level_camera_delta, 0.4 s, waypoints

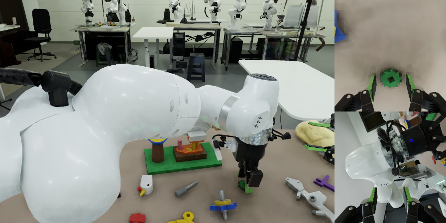R 347 300 467, -97 -2 25, -10 93 -34, 51. L 242 523 546, 0 100 0, -3 0 100, 58. Camera 541, 0 45 89, 100 0 0

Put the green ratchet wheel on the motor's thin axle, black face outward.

R500500500500500500499 L500504500500500500460
